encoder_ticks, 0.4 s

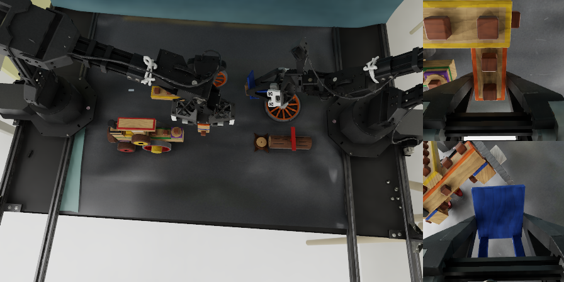R joints -11 -12 68 -6 -33 38, 57 -115 124, 12 91 -40, 79 -33 -52, 49. L joints -10 21 -8 4 78 -100, -63 16 137, 6 1 -100, -1 -100 -1, 31. Camera -307 -14 811, 27 1 -96, 7 -100 1
1920,1914,2820,1982,1672,2479,49,1937,2289,1957,2089,2933,911,31

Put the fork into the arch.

1958,1978,2924,1964,1281,2136,6,1939,2285,1959,2088,2932,913,0
